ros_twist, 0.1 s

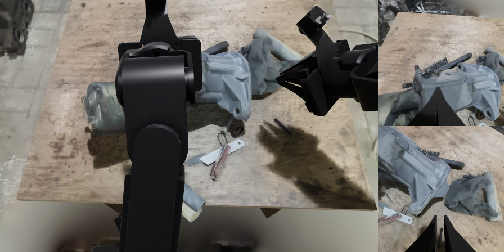R 539 93 134, 46 55 -69, 76 -65 -1, 9. L 537 291 193, 76 8 -64, 9 -100 -1, 0. Camera 244 233 548, 44 4 -90, 4 -100 -3

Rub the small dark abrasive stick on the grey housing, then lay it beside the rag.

right_twist: {linear: {x: -0.080, y: -0.044, z: -0.077}, angular: {x: 0.07, y: 0.06, z: -0.07}}
right_gripper: {position: 0.039}
left_twist: {linear: {x: 0.000, y: 0.000, z: 0.000}, angular: {x: 0.00, y: 0.00, z: 0.00}}
left_gripper: {position: 0.000}
